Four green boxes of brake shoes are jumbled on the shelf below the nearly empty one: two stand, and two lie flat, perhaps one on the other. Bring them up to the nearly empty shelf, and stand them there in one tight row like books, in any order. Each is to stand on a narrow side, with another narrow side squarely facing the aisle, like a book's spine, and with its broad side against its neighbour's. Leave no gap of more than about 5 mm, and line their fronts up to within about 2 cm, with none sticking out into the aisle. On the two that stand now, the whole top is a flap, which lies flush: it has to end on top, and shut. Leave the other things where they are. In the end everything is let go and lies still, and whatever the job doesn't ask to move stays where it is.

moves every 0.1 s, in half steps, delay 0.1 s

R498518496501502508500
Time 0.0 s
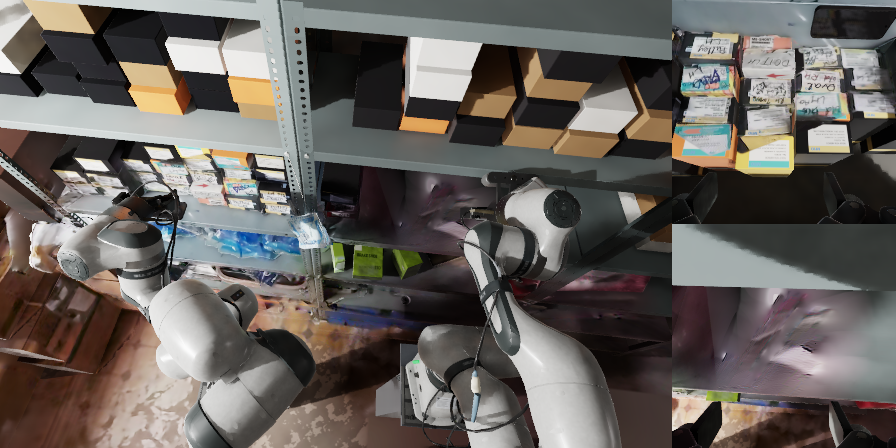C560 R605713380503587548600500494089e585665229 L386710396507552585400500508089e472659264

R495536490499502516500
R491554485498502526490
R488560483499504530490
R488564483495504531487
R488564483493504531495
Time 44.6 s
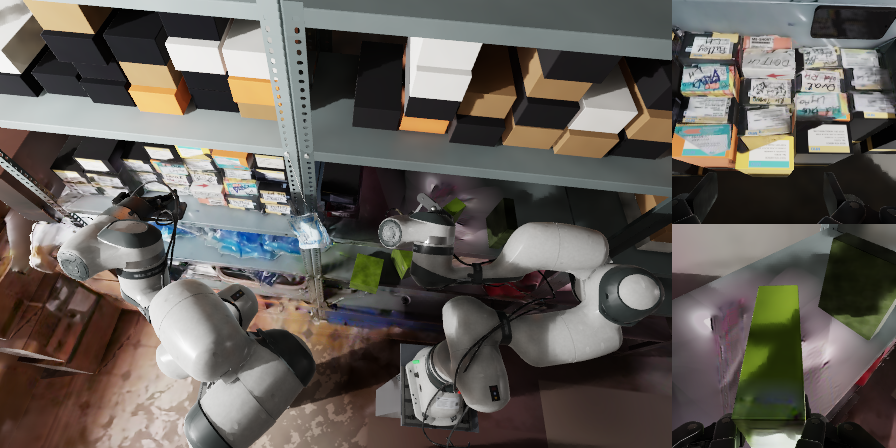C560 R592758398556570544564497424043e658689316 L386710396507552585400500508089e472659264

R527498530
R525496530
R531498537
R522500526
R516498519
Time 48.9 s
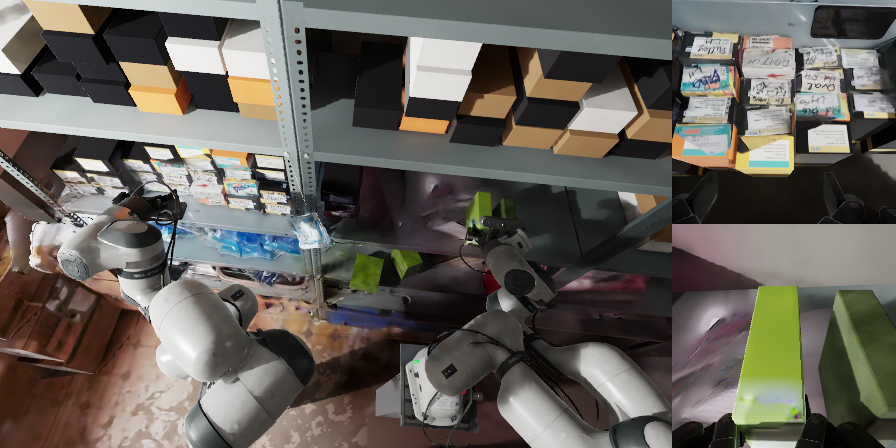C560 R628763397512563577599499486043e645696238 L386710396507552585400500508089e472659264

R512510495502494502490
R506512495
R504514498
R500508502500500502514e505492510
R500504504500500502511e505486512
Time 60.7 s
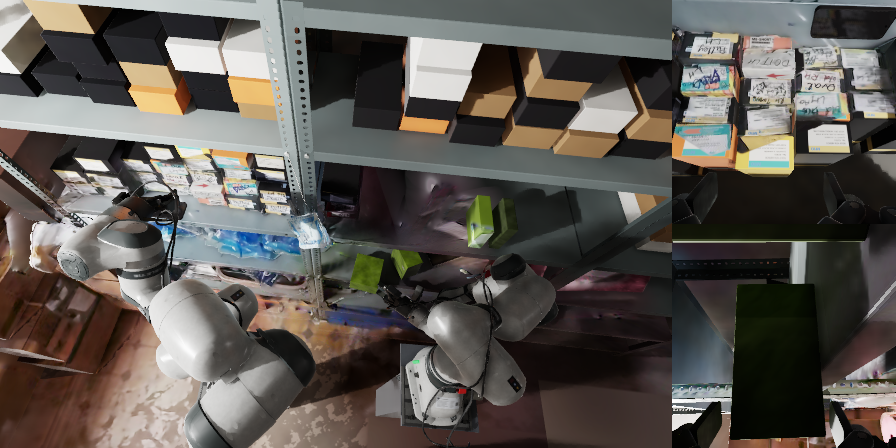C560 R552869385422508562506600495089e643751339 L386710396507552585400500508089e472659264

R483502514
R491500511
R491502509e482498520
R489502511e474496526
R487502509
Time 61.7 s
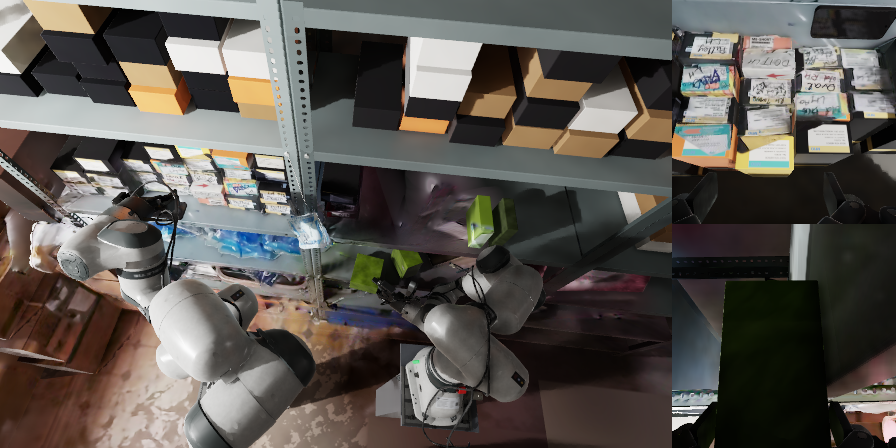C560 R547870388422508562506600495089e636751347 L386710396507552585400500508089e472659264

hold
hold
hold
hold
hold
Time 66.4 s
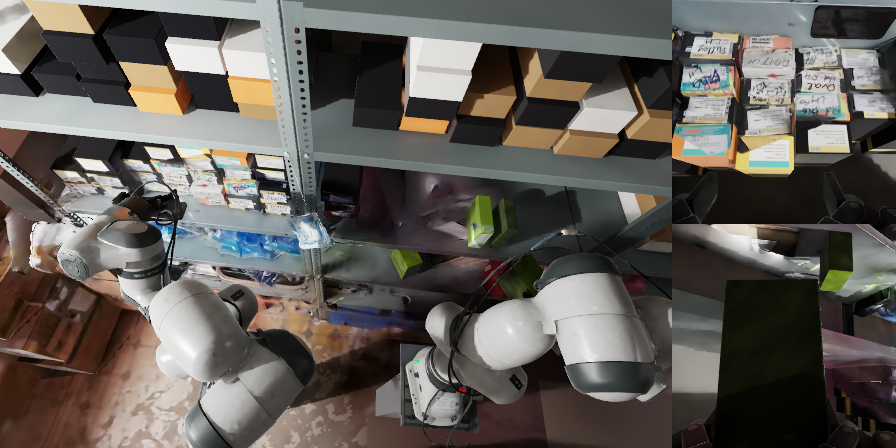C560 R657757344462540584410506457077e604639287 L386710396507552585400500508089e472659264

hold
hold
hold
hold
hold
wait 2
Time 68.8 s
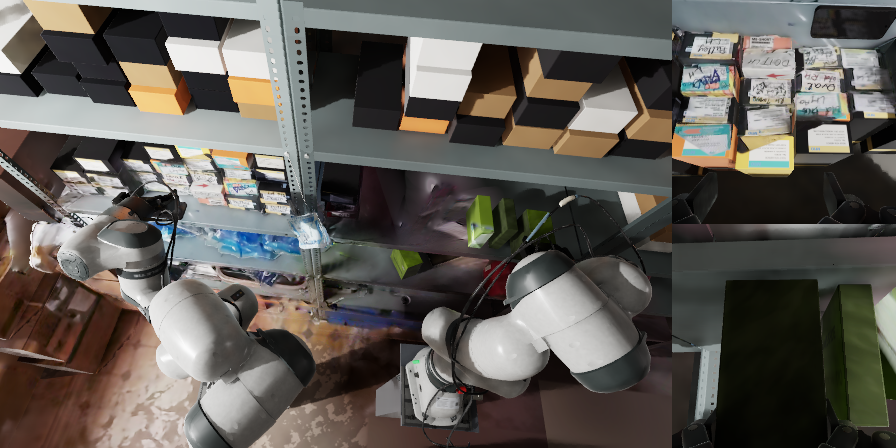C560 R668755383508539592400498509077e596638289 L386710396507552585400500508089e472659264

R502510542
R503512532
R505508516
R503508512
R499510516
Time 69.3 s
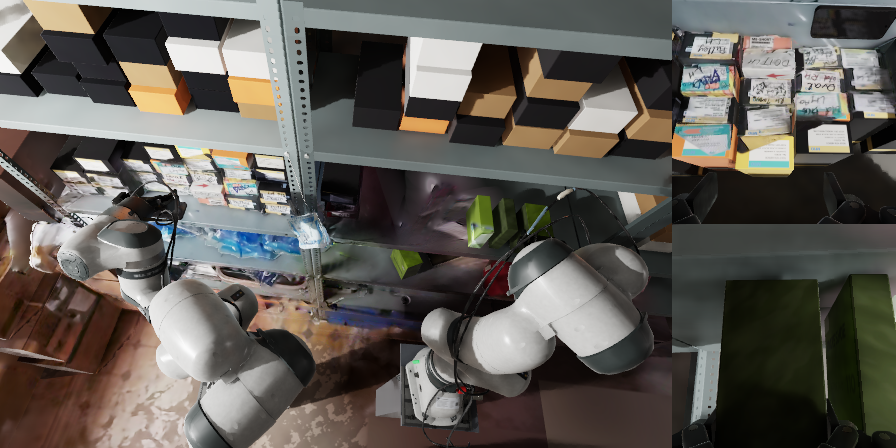C560 R669757390508539592400498509077e599638295 L386710396507552585400500508089e472659264

R499510516
R501508514
R501504506
R501508506
R498510504
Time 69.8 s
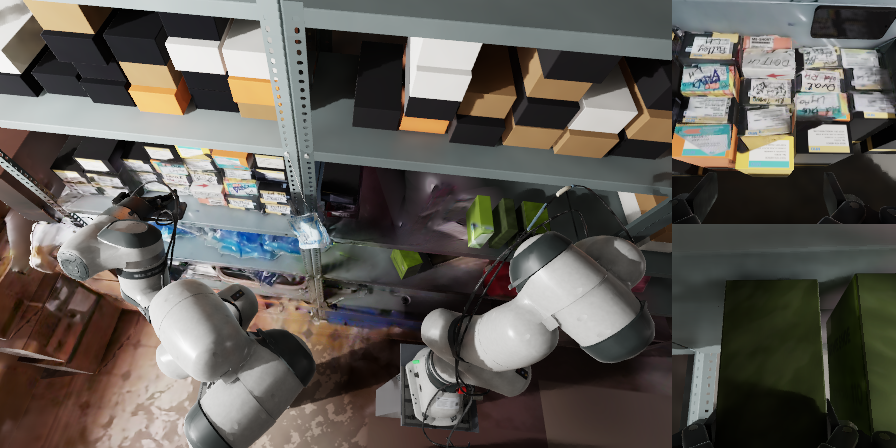C560 R669759393508540592400498509077e601639298 L386710396507552585400500508089e472659264

R498510504500500500514
R498506502500500500512
R500502500498500500512
R498504498498500500507
R498506496
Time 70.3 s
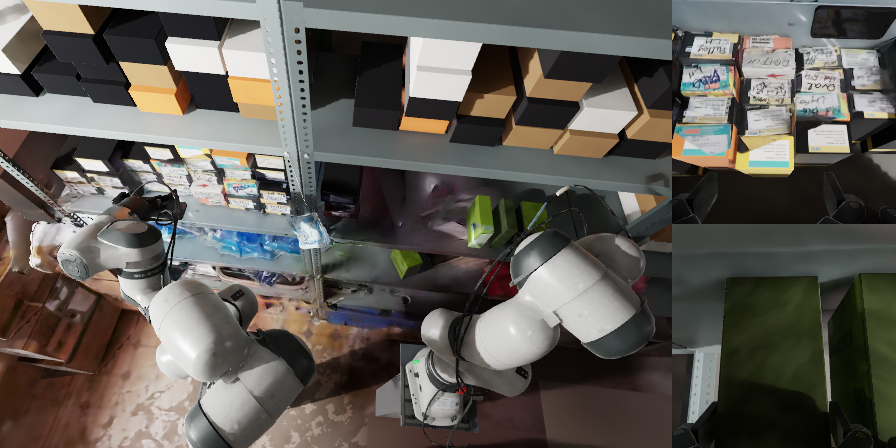C560 R670760394508539592400498509089e602639300 L386710396507552585400500508089e472659264

R496506496
R498504498
hold
hold
hold
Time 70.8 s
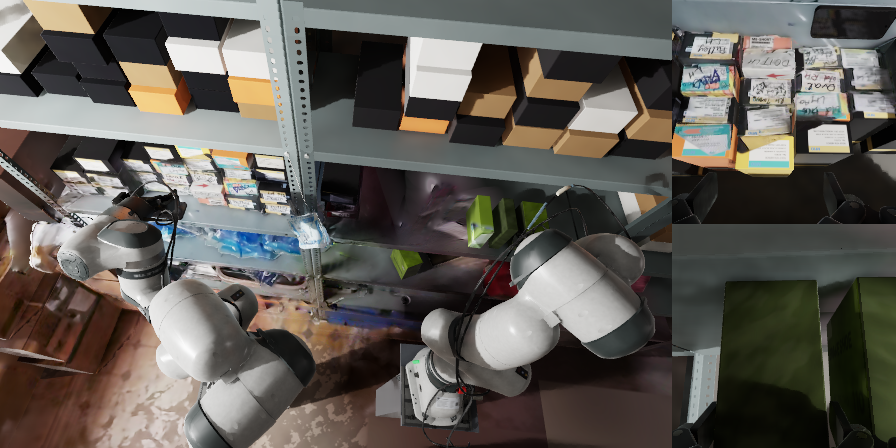C560 R669760394508540591400498509089e600639297 L386710396507552585400500508089e472659264

hold
R499494486
R498488472
R491480449
R484482435500498498500
R471506440498490496500
R464528451498486496500
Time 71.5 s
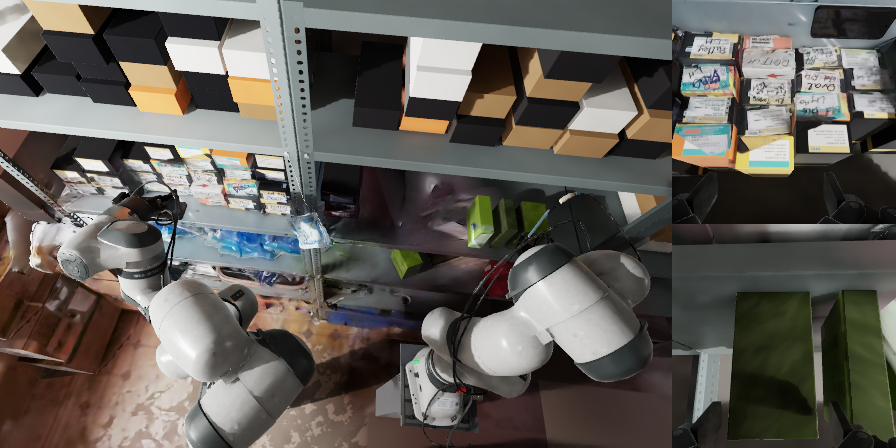C560 R666758382506541591400500507089e598638292 L386710396507552585400500508089e472659264

R459548471498482496500
R462554479497482494500
R463558485497482494500
R463558485499484492500
R461556485499484492500
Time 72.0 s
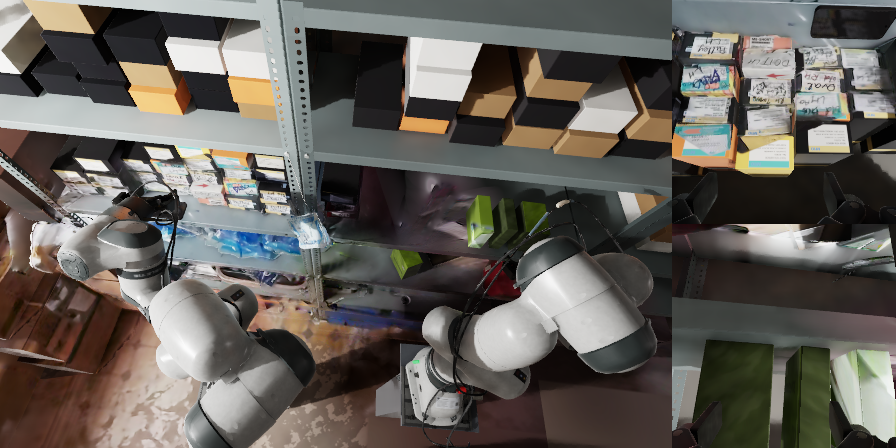C560 R656772377493544590401505491089e604639297 L386710396507552585400500508089e472659264

R461556485499482494500
R463556487497482494500
R465556487499482494500
R465556487499484494500
R463556487499482494500
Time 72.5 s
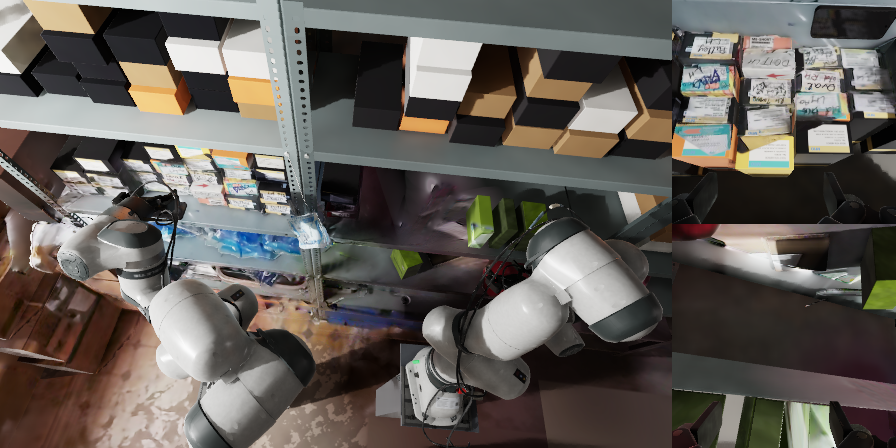C560 R644789372480546586404510473089e615645311 L386710396507552585400500508089e472659264

R463558487499482492500
R463556491499484494500
R463556495500488496500
R464556501500490496500
R461556511500492496500
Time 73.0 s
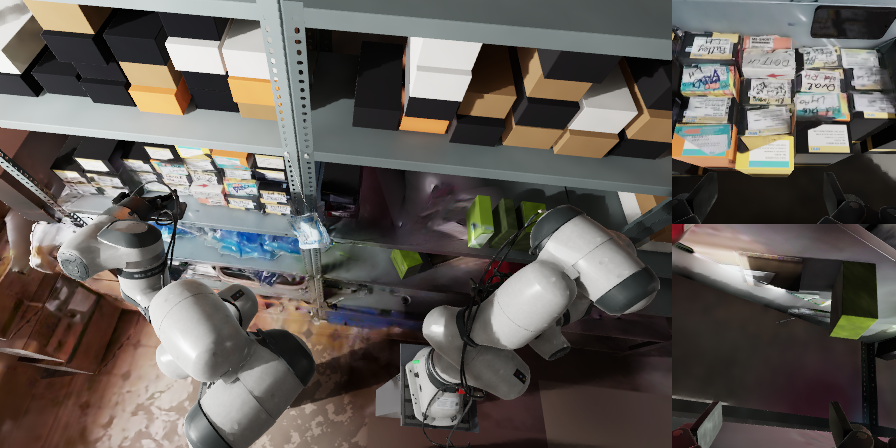C560 R635802370472548583409514461089e623653322 L386710396507552585400500508089e472659264

R461556517500494496500
R462554525
R462554527
R462552529
R462552529
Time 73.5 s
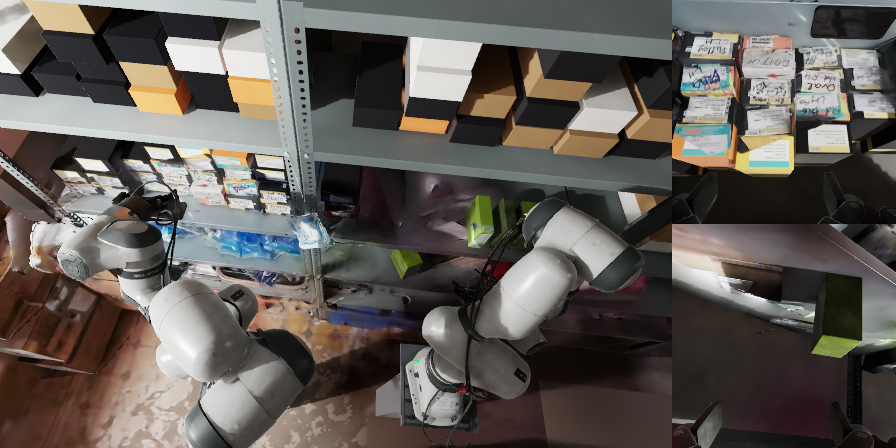C560 R624816376470549582410514458089e628664334 L386710396507552585400500508089e472659264

R463552531
R462552529
R460552530
R462552529498504500500
R458552528496506502500
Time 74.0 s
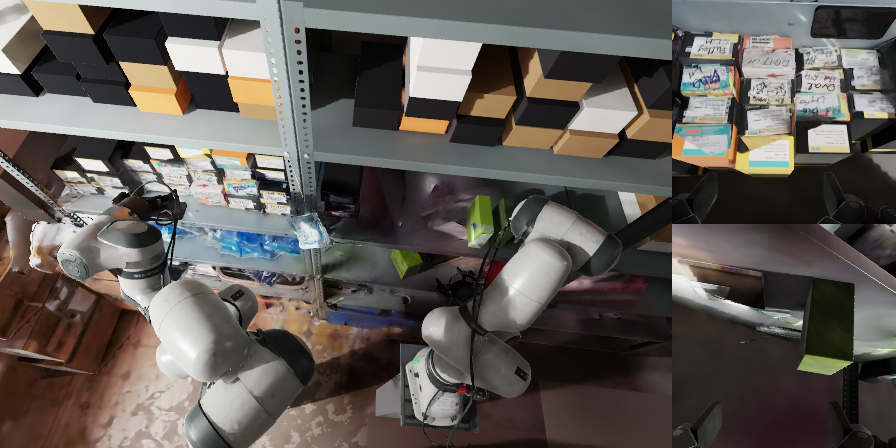C560 R613829383470549582410514459089e630677345 L386710396507552585400500508089e472659264

R456550526496508504500e506546528
R456550524495512506500e506546524
R460548522493514507500
R477528514494510503500
R479522514496508502500
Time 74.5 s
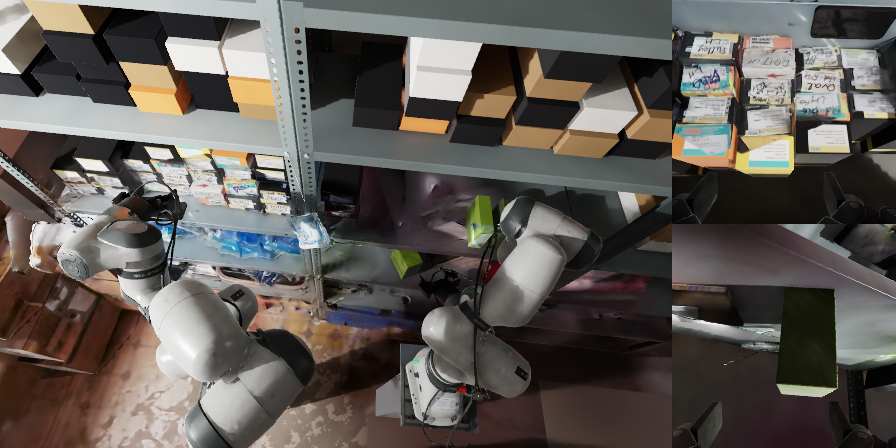C560 R601840388474552581406507466089e630687352 L386710396507552585400500508089e472659264

R481524512496510502500
R471530513494510505500
R481522510496506502500
R489514509498504502500
R493512507498506502500
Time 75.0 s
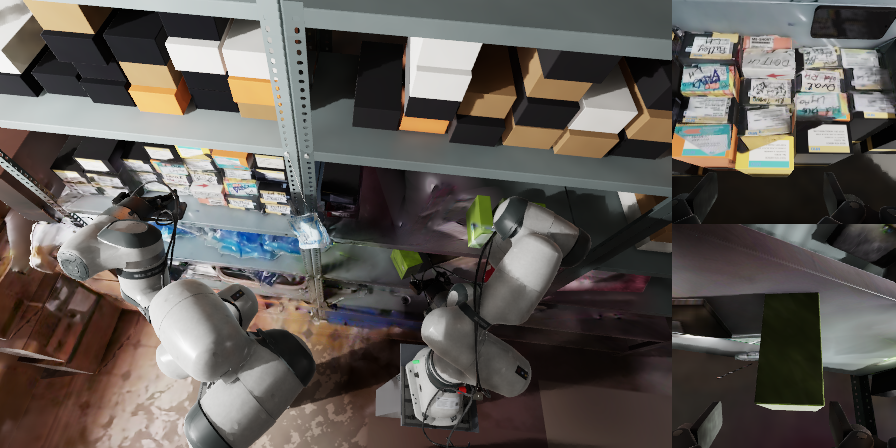C560 R596845390477554581404502472089e629692355 L386710396507552585400500508089e472659264

R488516505496506502500
R491512507
R493510507498504500500
R492512505
R490512503498504500500
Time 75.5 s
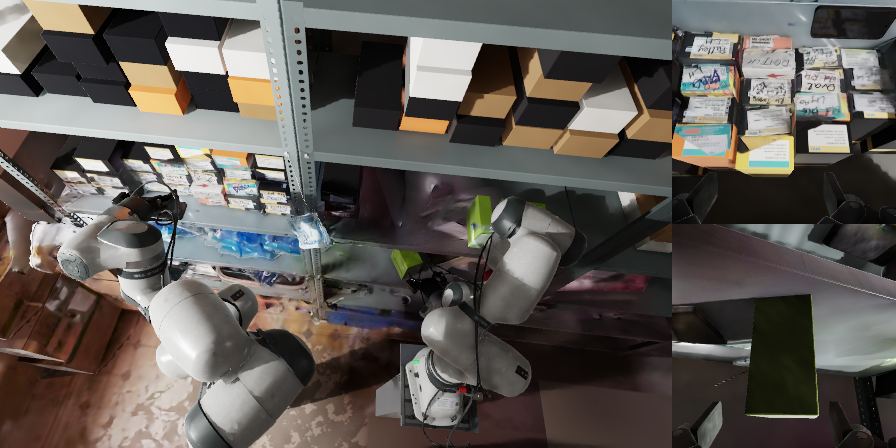C560 R593847391479555581403500474089e629694355 L386710396507552585400500508089e472659264

R496508504e512510495
R500502504e513504493
R506502501
R504502500
hold
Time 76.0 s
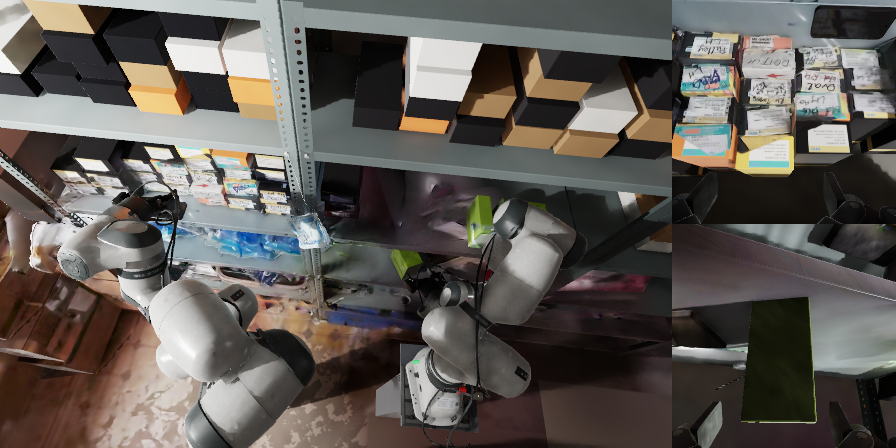C560 R593848392480555581403500476089e630695355 L386710396507552585400500508089e472659264

hold
hold
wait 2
R497512514
R493524531500498500500
R487532539
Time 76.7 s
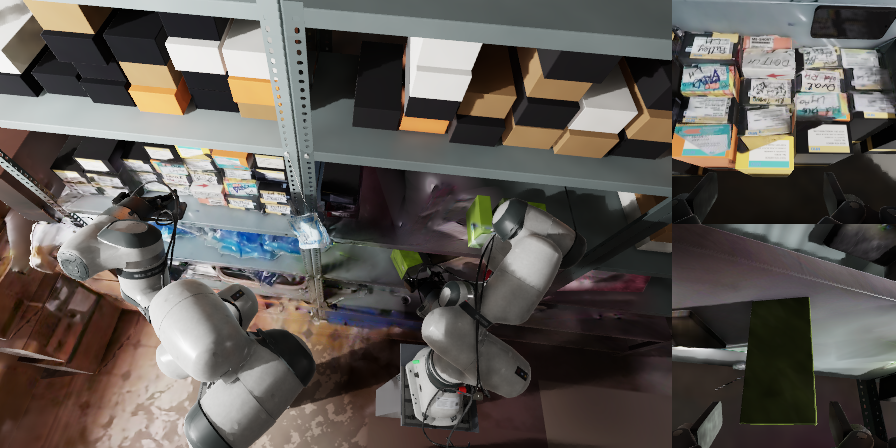C560 R592850395479555581403500475089e630697356 L386710396507552585400500508089e472659264

R489526535
R492518527e504518502
R496514520e512516497
R497512516
R497510512
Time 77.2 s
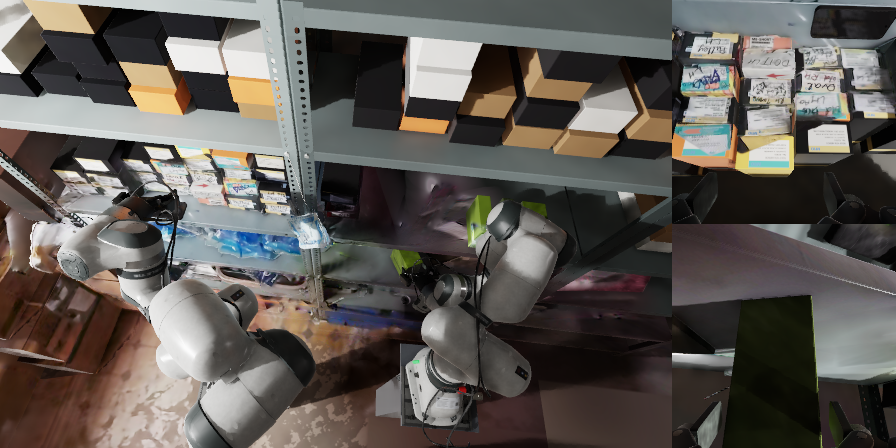C560 R591855401479555581403500475089e629702358 L386710396507552585400500508089e472659264

R493508513
R495508514
R497508512e510510497
R497508510e514512495
R501506506
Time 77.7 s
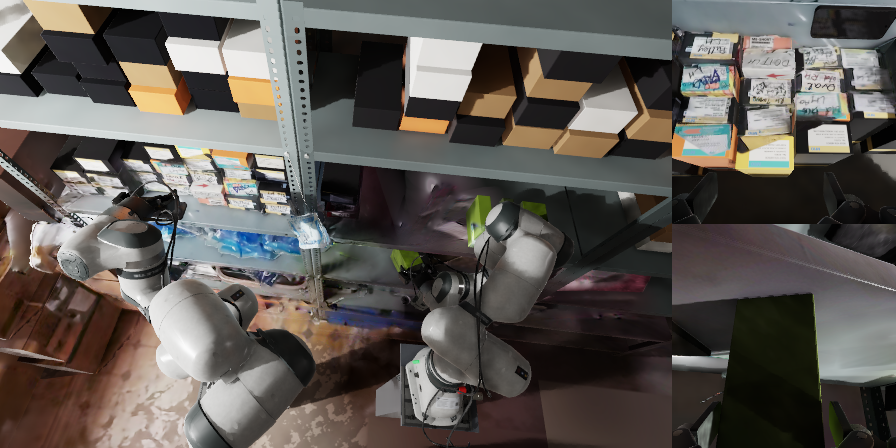C560 R590858405479555581403500475089e630704358 L386710396507552585400500508089e472659264

hold
R496498500
R496498500
hold
hold
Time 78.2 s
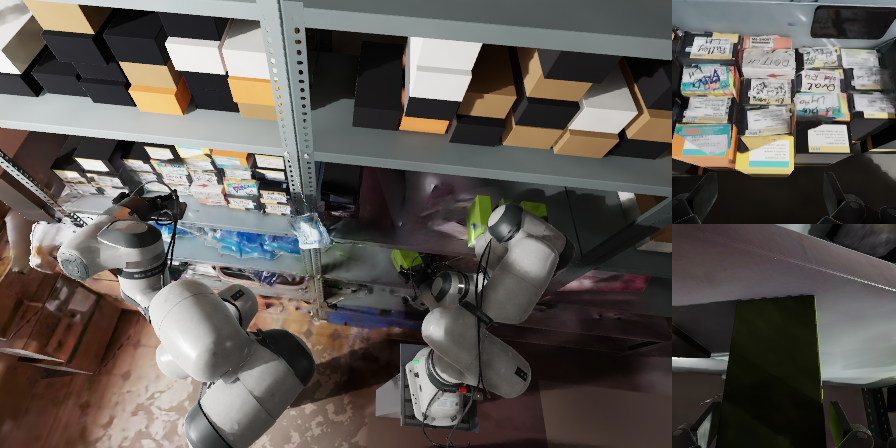C560 R590858405479555581403500475089e631705358 L386710396507552585400500508089e472659264

hold
R492498499
R484498495
R486498495500500500460
R496500498500502500460
R500500500500502500460e515506491
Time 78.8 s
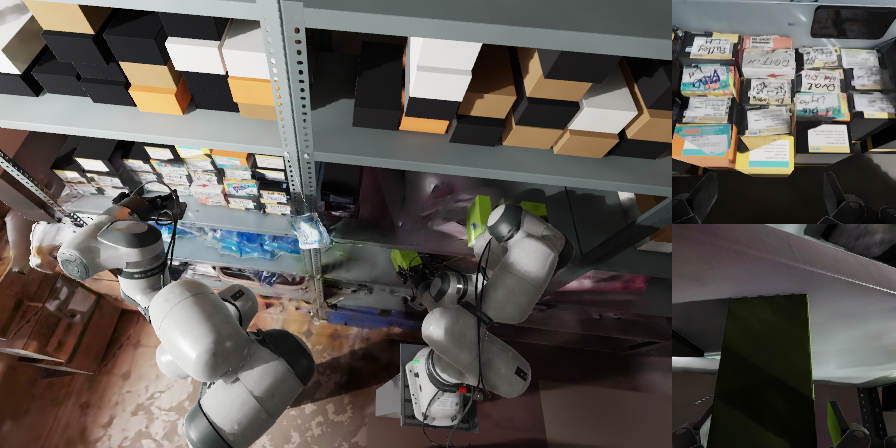C560 R587857404478555580403500474077e631705357 L386710396507552585400500508089e472659264

R500500500500502500460e517506488
R502492498500500500460
R503482494500500500460
R502460480500496500460
R505442465502494500490
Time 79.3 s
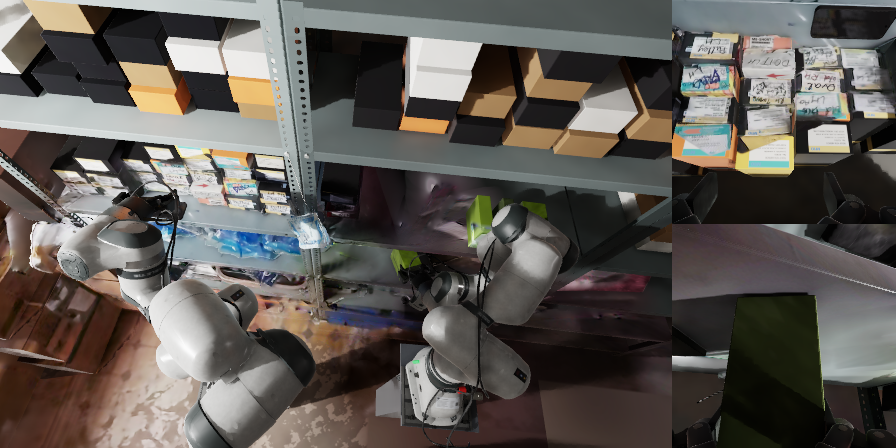C560 R587855402478556580404500474072e633701354 L386710396507552585400500508089e472659264

R511426445502486502490e526428456
R514420433502480502490e527418445
R517414424502474502490
R513412423502470502490
R507412423500468502490
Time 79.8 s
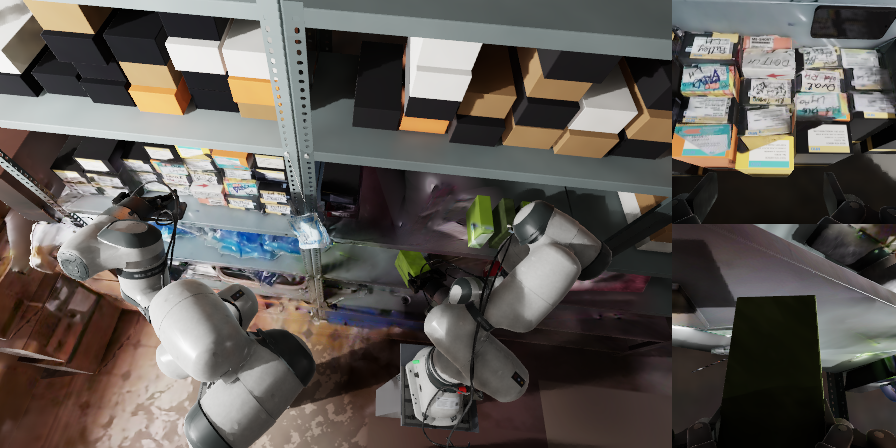C560 R591833383460555573412500452072e635680342 L386710396507552585400500508089e472659264

R509414423500468502490
R511414423502468502490
R511416419502468502490
R513416419500470502490
R511412421500468502490
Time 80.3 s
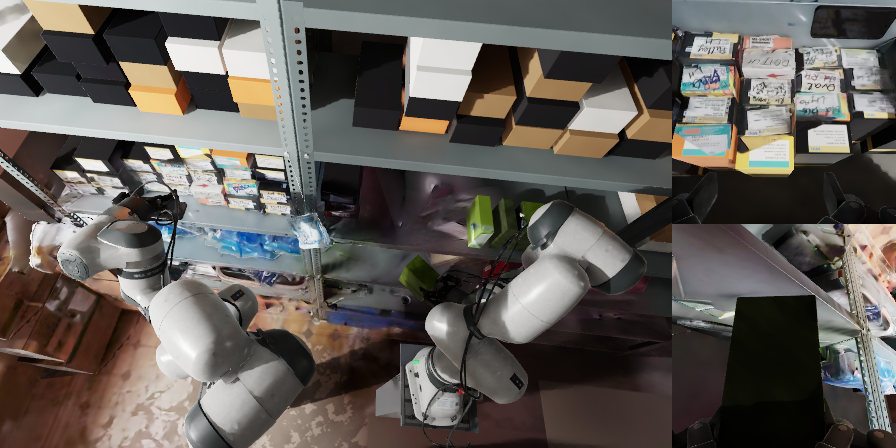C560 R594815365442555561427500431072e627660327 L386710396507552585400500508089e472659264

R510410427500468502490
R510410433500470502490
R511406461500474502490
R513400485498476502490
R512394517496480500490
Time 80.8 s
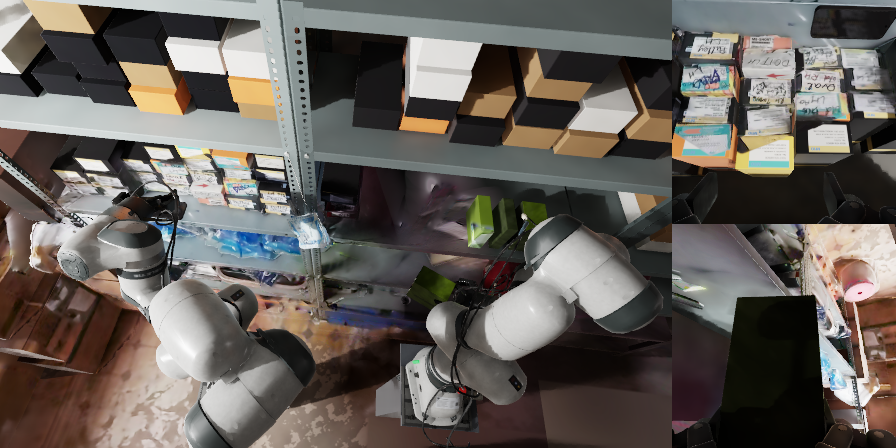C560 R597792353429555544448500415072e608643306 L386710396507552585400500508089e472659264

R509394531496482498490
R510394541496484496490
R512396541496482496490
R511396539496484498490
R511398539496484498490
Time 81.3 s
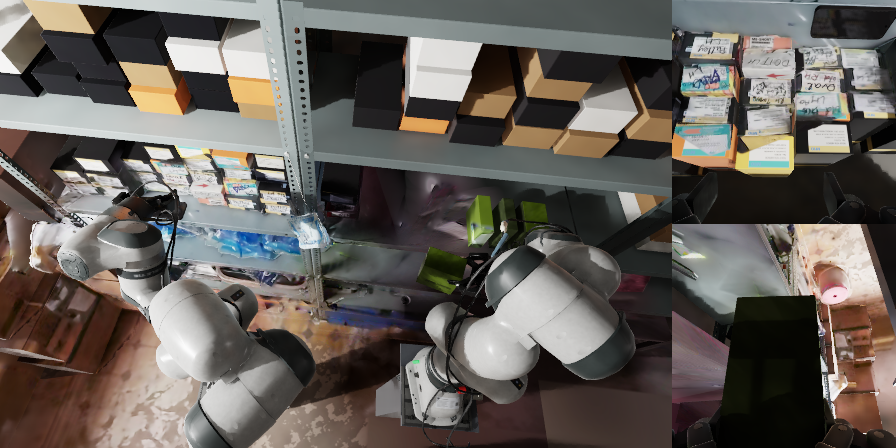C560 R600765362425559530462498408072e587637291 L386710396507552585400500508089e472659264

R509418531498486498490
R508436525498490498490
R503470510
R502490502
hold
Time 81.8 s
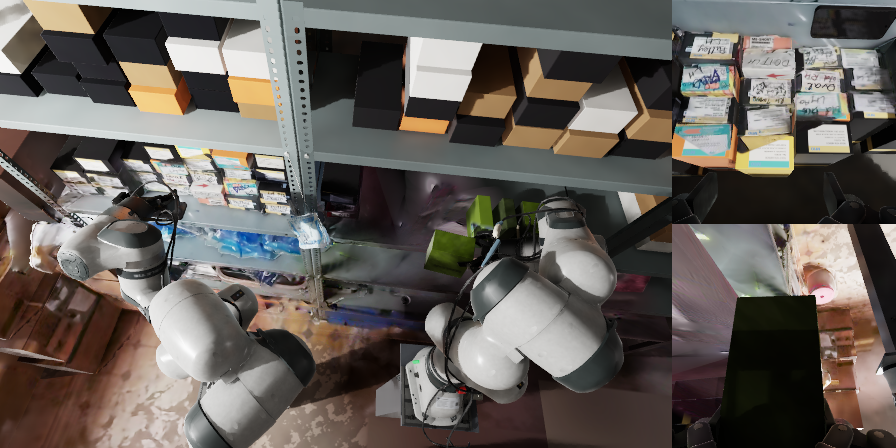C560 R601752368424560523469497405072e582637287 L386710396507552585400500508089e472659264

hold
hold
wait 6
R501500512500508500490
R502500522500518502490
R501504532502530500490
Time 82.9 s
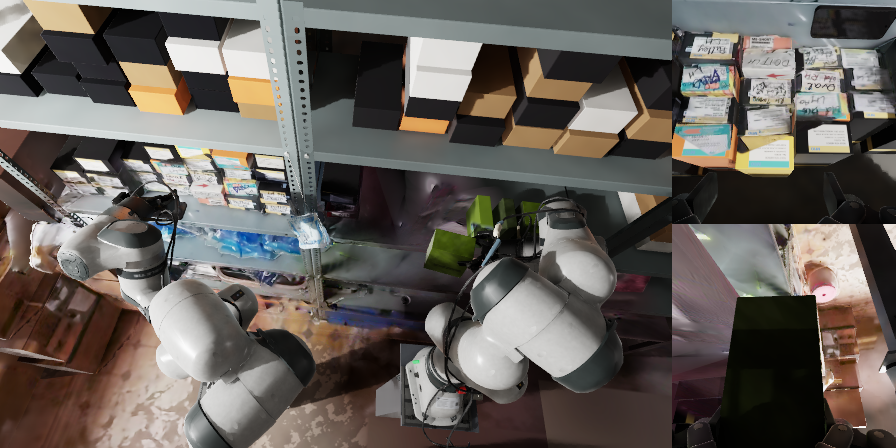C560 R602752370425559528463497407072e581637286 L386710396507552585400500508089e472659264

R501508536502536500490
R501508540502540500490
R502506542502540502490
R502506544502540500490
R502506542500540500490
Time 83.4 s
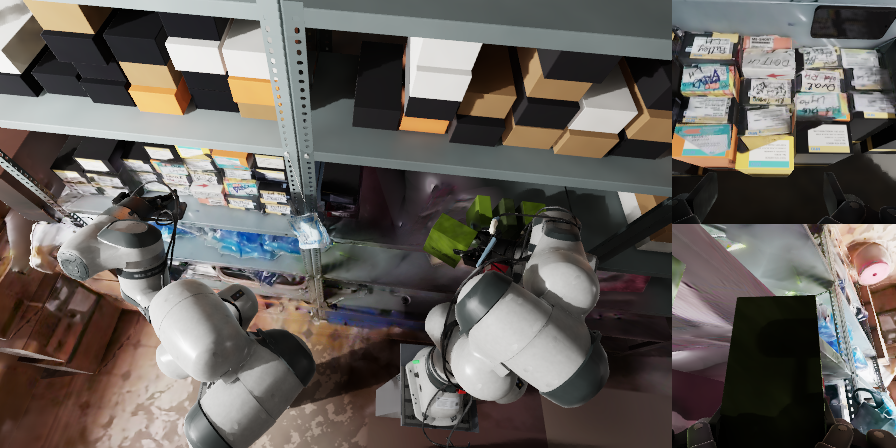C560 R603753380438558553434498425072e574639281 L386710396507552585400500508089e472659264

R502506542500540500490
R504508542502540500490
R502508542502540500490
R502508542502540500490
R504506542502542498490
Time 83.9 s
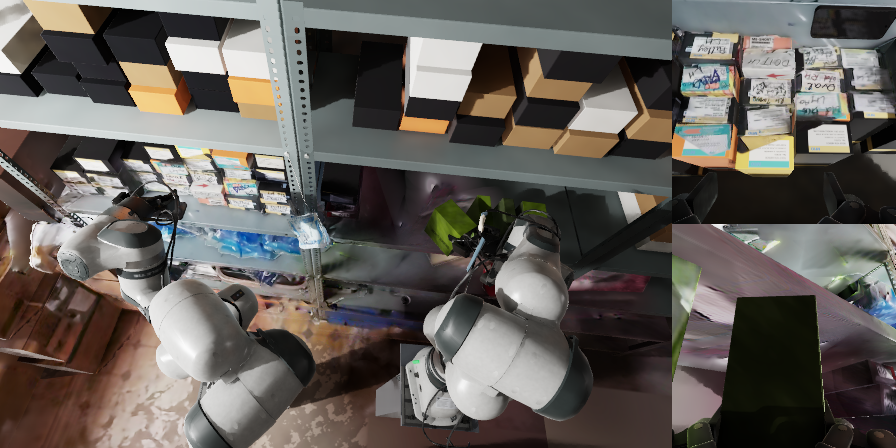C560 R604754390460557572412498453072e568641276 L386710396507552585400500508089e472659264

R506506542502542498490
R503506540502540498490
R506506542502540498490
R510512527500540498490
R513514515500540498490
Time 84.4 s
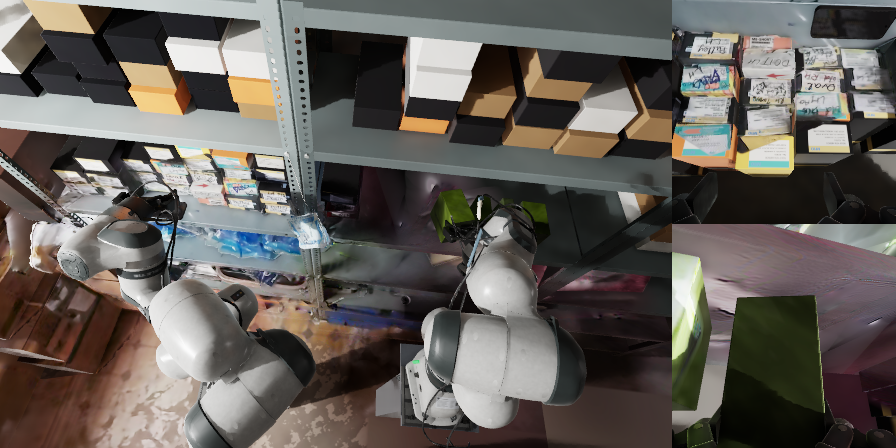C560 R606756400492556583400498492072e564641276 L386710396507552585400500508089e472659264

R518516494500536498490
R517518486500528498490
R513516487500518498490
R509514493500510498490
R506516499498506500490
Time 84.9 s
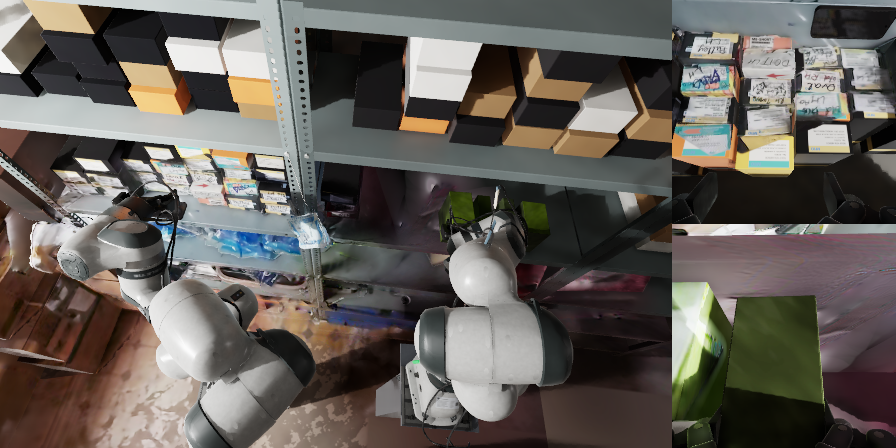C560 R609759398508555583401499510072e562641280 L386710396507552585400500508089e472659264

R506518501498506500490
R506514501
R502512502
R500514502
R500512502500500500514e491502517
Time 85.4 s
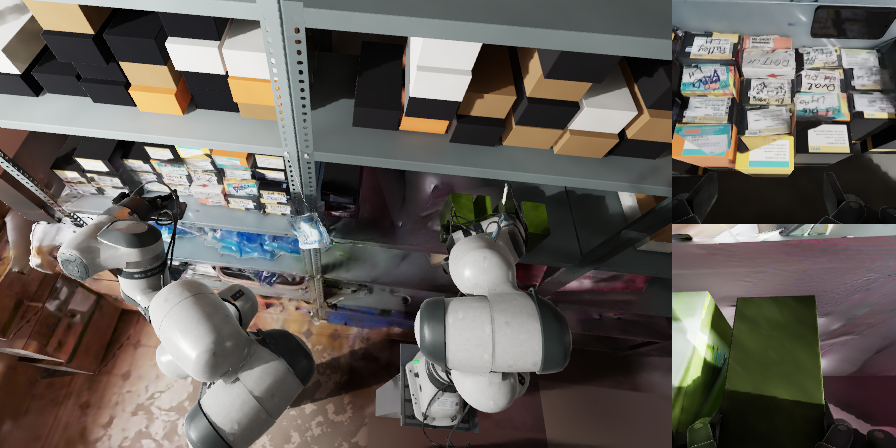C560 R610762399510555583401499512072e562641284 L386710396507552585400500508089e472659264

R502508500500500500512e485504511
R500502498498500500512
R499504492496500500506
R499506492
R499506494
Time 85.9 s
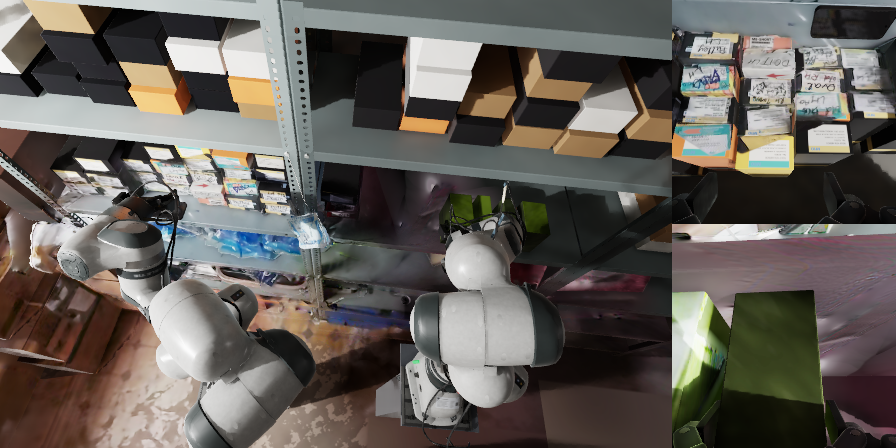C560 R610762400510555583401499512084e561641285 L386710396507552585400500508089e472659264

R500504496
hold
hold
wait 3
R499492488
R496482474
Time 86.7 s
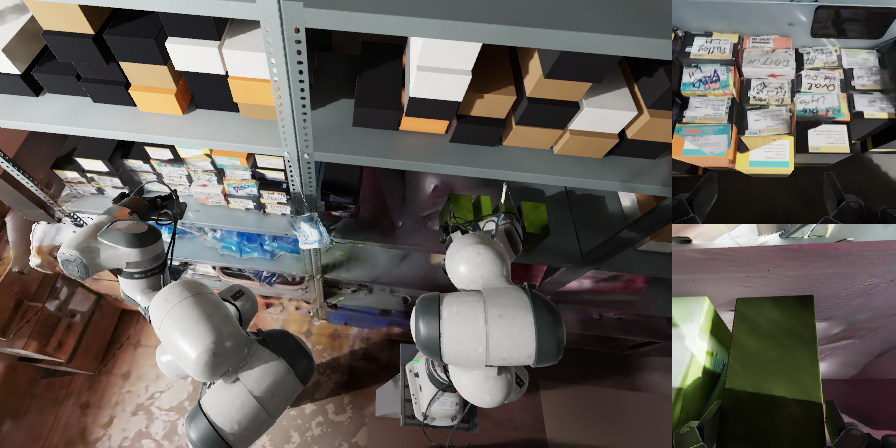C560 R610762399510556582401499512084e560642281 L386710396507552585400500508089e472659264

R494468454
R493462444500502500500
R501466446493508507486
R506470453487514511486
R517480470481518516474
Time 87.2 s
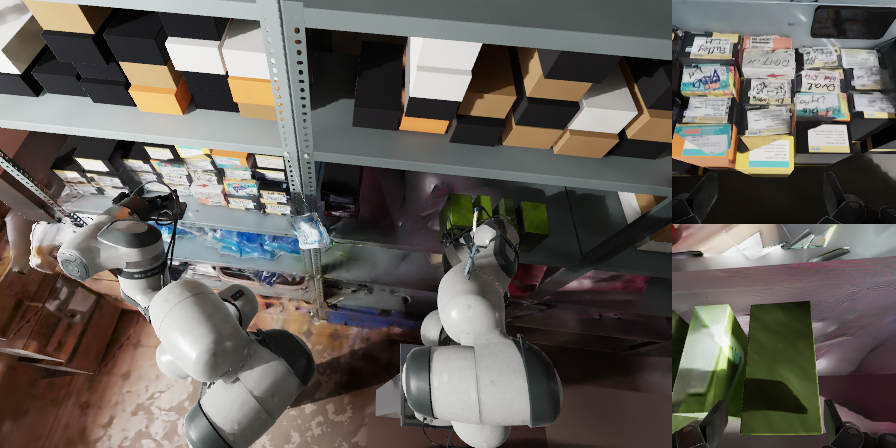C560 R610754386513562578402495520071e562645265 L386710396507552585400500508089e472659264

R524488480481522518485
R537500487488520521479
R541502490494518523488e583482507
R555506489506516526489e570492496
R560508493512514527495
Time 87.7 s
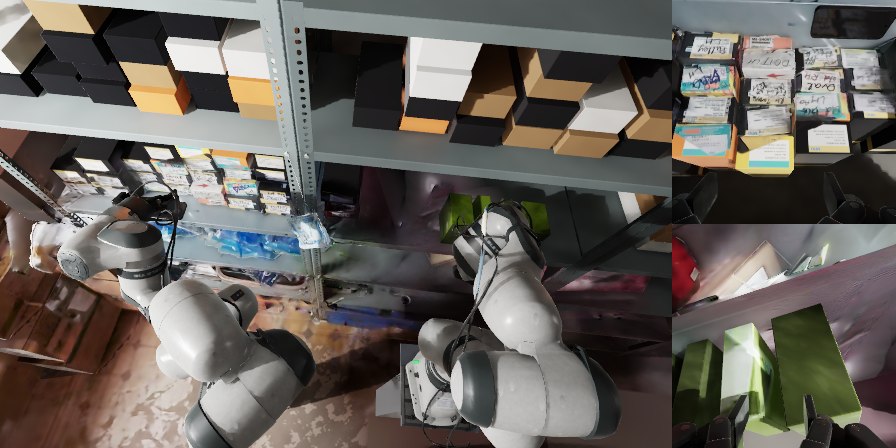C560 R619754382513569571409479537049e577643262 L386710396507552585400500508089e472659264

R566510498516512527492
R564514496516512527500
R562512499515512529491
R566510496515512531500e564504492
R566510496515510531492e566506494
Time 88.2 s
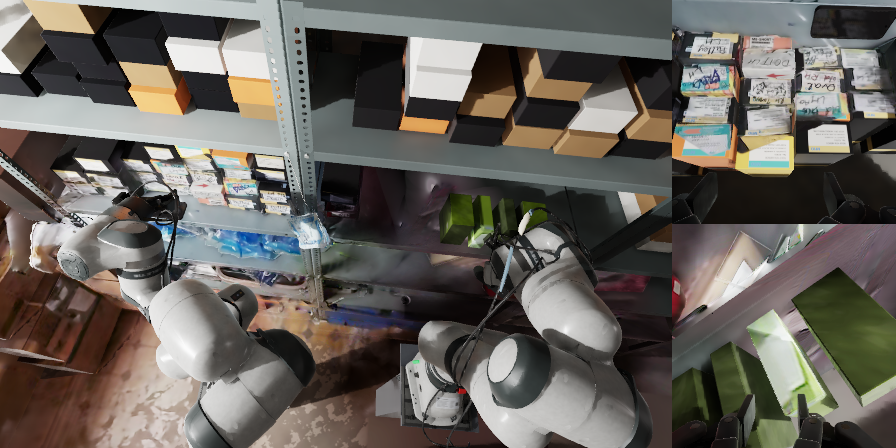C560 R637757381506560579424451543036e589642263 L386710396507552585400500508089e472659264

R564510498515508531500
R564512498513508533492
R566512498511508535500
R566510500511506535492
R564510500511506535495
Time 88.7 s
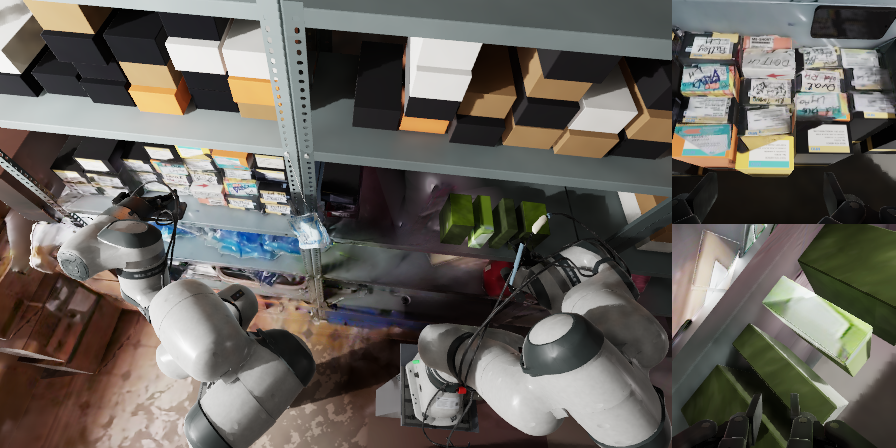C560 R653760380496551586447426541027e600641271 L386710396507552585400500508089e472659264

R564510500509506535492
R566510498509504535500
R566510498507504536492
R566510498507504538495
R564510502507502538493
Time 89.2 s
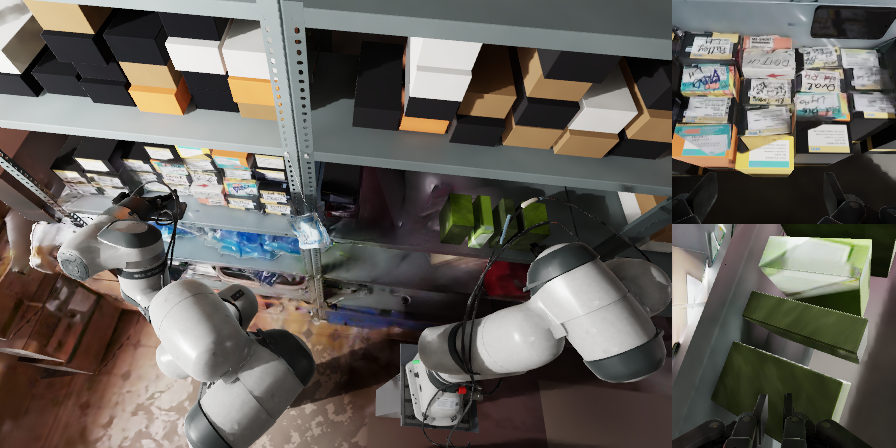C560 R670763378486542590477411538014e607642299 L386710396507552585400500508089e472659264

R566510502507502538500
R559512511505502534495e562560595
R552508524504502528500e558548547
R532516545504502518500
R517524557503500510500
